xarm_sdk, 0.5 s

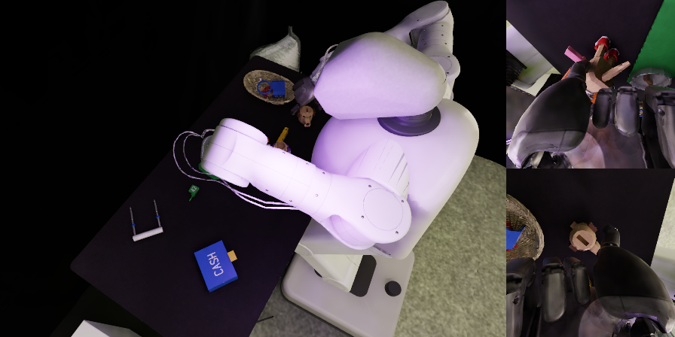R 338 -315 73, 4 -40 -92, -81 -55 21, 91, tips -63 -42 200, -63 -153 199, -25 -77 96, -5 -81 91, 14 -87 80. L 396 18 94, -21 -15 -96, 56 -83 1, 55, tips -48 64 200, -48 131 199, -22 72 103, -2 75 100, 16 82 87. Camera 62 534 1045, 27 -43 -86, -85 -53 0
right.set_servo_cartesian([338.3, -315.0, 73.0, 167.4, -20.0, -51.2])
right.set_gripper_position(827)
right.move_thumb(-63.5, -42.0, 199.7)
right.move_index(-62.9, -153.1, 199.3)
right.move_middle(-25.5, -76.6, 96.1)
right.move_ring(-5.2, -81.3, 91.4)
right.move_little(14.0, -86.7, 80.5)
left.set_servo_cartesian([396.3, 17.7, 93.9, 179.5, 15.2, 34.1])
left.set_gripper_position(495)
left.move_thumb(-48.4, 63.7, 199.6)
left.move_index(-48.4, 130.7, 199.2)
left.move_middle(-21.9, 71.8, 102.9)
left.move_ring(-2.0, 75.1, 100.0)
left.move_little(16.0, 82.4, 87.5)

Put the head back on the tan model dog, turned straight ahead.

right.set_servo_cartesian([340.6, -326.5, 40.4, 167.4, -19.7, -51.2])
right.set_gripper_position(850)
right.move_index(-62.9, -153.0, 199.3)
right.move_middle(-25.6, -76.7, 96.0)
right.move_ring(-5.2, -81.2, 91.5)
left.set_servo_cartesian([396.4, 17.8, 94.0, 179.5, 15.2, 34.0])
left.set_gripper_position(357)
left.move_thumb(-48.6, 62.9, 199.6)
left.move_index(-48.1, 130.0, 199.1)
